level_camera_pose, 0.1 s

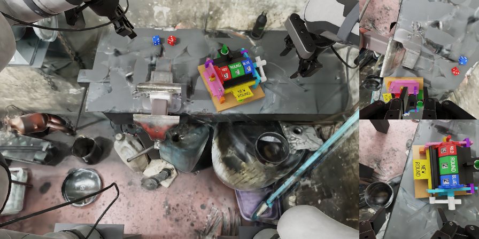R 352 679 478, -23 97 1, -26 -8 96, 80. L -143 588 537, 34 93 10, -34 2 94, 27. Camera 922, 1 92 39, 100 -1 0
R588670369477597501474492596080 L464647384534593510466502594027

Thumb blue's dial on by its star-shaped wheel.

done
